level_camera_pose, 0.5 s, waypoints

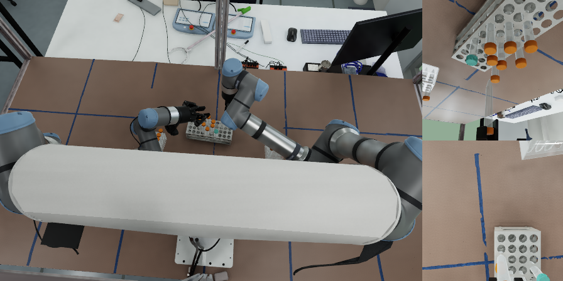R 86 1155 700, 1 100 0, -17 0 -99, 20. L -27 1122 659, 72 55 42, -51 1 86, 36. Camera 1394, 0 91 42, 100 0 0
R522789425501600500483500401020 L493781415572555542449501586036

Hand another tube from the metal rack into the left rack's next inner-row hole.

R521784425500600501484501401000
